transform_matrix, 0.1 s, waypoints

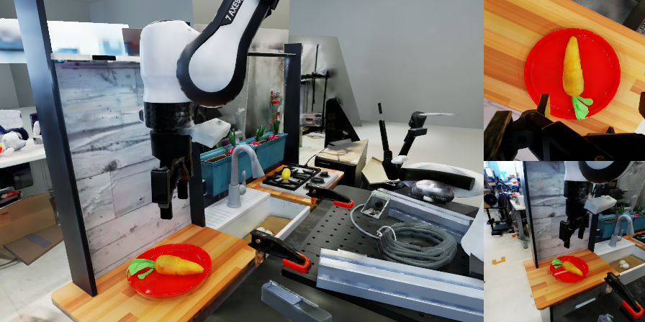R 538 152 171, 1 0 -100, -46 89 0, 87. Camera 107 522 440, 56 -78 -29, -81 -58 0
matrix: -0.890 -0.455 0.008 0.538 -0.455 0.890 0.002 0.152 -0.008 -0.002 -1.000 0.171; gripper: 0.087

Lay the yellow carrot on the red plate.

matrix: -0.885 -0.465 -0.004 0.530 -0.465 0.885 -0.002 0.149 0.005 0.000 -1.000 0.177
